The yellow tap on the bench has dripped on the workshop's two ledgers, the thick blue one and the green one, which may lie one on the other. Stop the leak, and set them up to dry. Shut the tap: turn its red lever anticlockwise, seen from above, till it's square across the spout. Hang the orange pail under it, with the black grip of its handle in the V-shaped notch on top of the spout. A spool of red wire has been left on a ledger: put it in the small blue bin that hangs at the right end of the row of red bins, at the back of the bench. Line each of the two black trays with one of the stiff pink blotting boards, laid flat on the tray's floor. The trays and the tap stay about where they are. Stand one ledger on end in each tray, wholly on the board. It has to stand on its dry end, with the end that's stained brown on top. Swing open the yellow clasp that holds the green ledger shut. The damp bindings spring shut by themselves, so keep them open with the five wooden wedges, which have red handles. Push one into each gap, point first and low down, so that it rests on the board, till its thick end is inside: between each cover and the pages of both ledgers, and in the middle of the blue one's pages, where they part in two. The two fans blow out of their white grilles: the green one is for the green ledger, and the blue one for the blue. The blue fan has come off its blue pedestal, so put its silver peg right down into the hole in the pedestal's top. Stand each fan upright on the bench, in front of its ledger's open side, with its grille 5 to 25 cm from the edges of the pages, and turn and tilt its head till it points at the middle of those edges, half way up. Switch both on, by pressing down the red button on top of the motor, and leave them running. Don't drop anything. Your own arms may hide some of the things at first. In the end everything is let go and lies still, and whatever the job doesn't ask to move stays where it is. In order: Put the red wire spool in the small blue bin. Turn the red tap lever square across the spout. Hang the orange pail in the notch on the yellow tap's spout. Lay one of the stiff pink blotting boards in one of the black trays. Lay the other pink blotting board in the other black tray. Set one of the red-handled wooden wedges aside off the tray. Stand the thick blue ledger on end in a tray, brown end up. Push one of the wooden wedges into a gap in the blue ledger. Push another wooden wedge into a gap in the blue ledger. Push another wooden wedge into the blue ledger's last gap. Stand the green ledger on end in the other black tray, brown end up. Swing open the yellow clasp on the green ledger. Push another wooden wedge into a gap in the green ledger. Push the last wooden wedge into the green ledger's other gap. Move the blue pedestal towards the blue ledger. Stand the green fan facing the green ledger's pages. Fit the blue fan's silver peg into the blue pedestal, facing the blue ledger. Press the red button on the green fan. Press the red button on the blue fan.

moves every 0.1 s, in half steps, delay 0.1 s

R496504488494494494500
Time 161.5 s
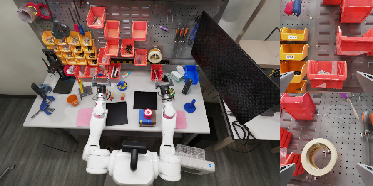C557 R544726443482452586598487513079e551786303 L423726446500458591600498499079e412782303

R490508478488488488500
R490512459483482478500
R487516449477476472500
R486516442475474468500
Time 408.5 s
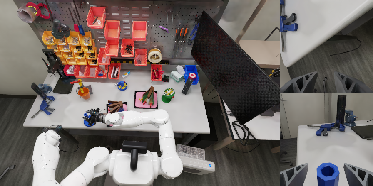C557 R391766372409529528530500596046e535725345 L343761333458582539568557454021e410674238

R504516498
R503510499
R501506498
hold
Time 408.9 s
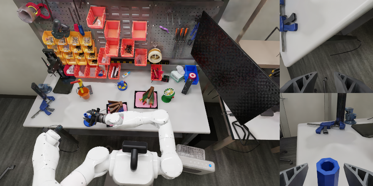C557 R391767371409530528530500596046e536725345 L343761333458582539568557454021e410674238

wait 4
R523492493
R546484486
R567454490508498495511
R575426492514494492511
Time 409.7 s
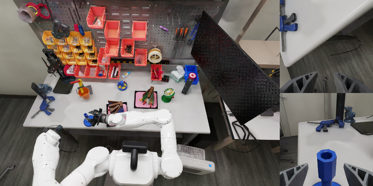C557 R398766370409532528529500596048e541723345 L343761333458582539568557454021e410674238

R576394507522492490507
R573384512527488486500e574428480
R579386521534484483500e574428471
R589396524539482482500
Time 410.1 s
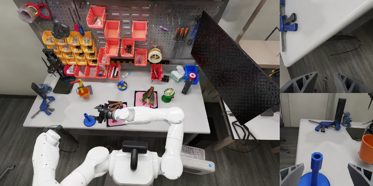C557 R414749371411537526521483596057e557710342 L343761333458582539568557454021e410674238

R600428529541484479500
R603450528542482477500
R606478530544482475500
R607488533544482475500e568482450
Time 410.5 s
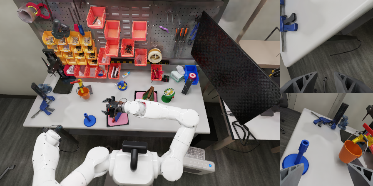C557 R434736376414543526503454589057e572698333 L343761333458582539568557454021e410674238

R609498530542482474500e565494451
R607498528541482476500
R607498528542482477500
R607498528544484475500
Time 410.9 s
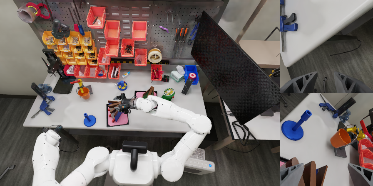C557 R453736381418549528484433573057e584695324 L343761333458582539568557454021e410674238

R607498528542484474500
R605496527542482474500
R608498531541482476500e547528454
R608498531541482476500e544534455
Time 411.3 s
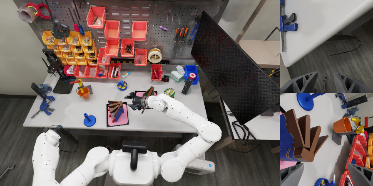C557 R474736387423555533462420546057e594695313 L343761333458582539568557454021e410674238

R606496530541484476500
R606494530541484476500
R608494531541482476500
R607496533542482477500
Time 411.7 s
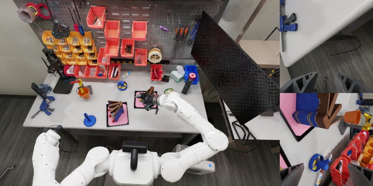C557 R499736393429558540441420511057e603702303 L343761333458582539568557454021e410674238

R608496531542484477500
R607498528540484478500
R598496528536484480500e517540468
R589494527533486481500e514536473
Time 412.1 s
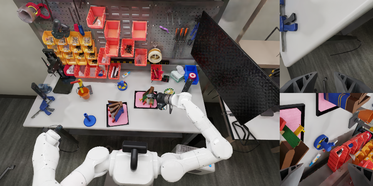C557 R520736399433557548429433480057e608708294 L343761333458582539568557454021e410674238

R581496524532488482500
R579496521529488483500
R577500520529488483500
R578502522529488483500
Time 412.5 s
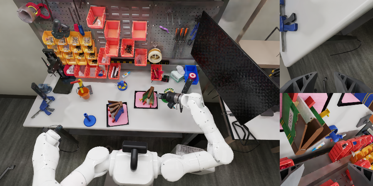C557 R537736404436554554424451459057e610714289 L343761333458582539568557454021e410674238

R579512521529486483500
R581516522529486483500
R591544523531486479500
R600570524535484477500
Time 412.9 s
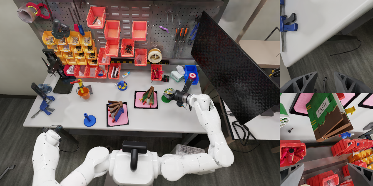C557 R553738408436549559424473441057e611717287 L343761333458582539568557454021e410674238

R593602520529486480500
R581616517525490482500
R564620511518492485500
R553618509515492488500
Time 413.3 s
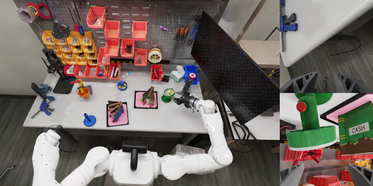C557 R570756413437543564428498431057e611720287 L343761333458582539568557454021e410674238

R538590507511492490500
R528570503505496491500
R513532501
R503514499
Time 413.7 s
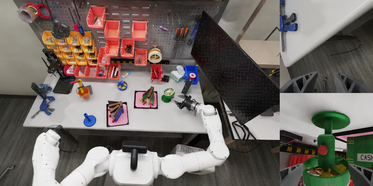C557 R577772414437542565431508428057e610722291 L343761333458582539568557454021e410674238

hold
hold
R485510517
R469520530502498501500
R455530538
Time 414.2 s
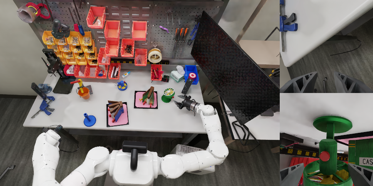C557 R576773416437542565431509428057e609723293 L343761333458582539568557454021e410674238

R457536544
R464528536
R473520525
R487510513502500501460
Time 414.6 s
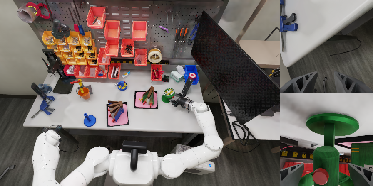C557 R568779424436541565432508427057e606724301 L343761333458582539568557454021e410674238

R493504503502500501460
R500502500499500502460
R500500500499500502467
R500500500500500500467
